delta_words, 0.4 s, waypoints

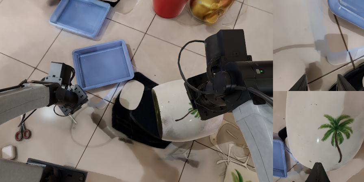R 162 468 125, -1 99 16, 33 15 -93, 0. L -219 687 168, 16 98 11, 74 -20 64, 35. Camera 773, 0 95 30, 100 0 0

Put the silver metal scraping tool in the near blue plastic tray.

R right 6 up 19 away 3 tipaway 4 tipright 1 L left 58 down 29 near 20 tipnear 6 ccw 2 tipleft 8 open 1
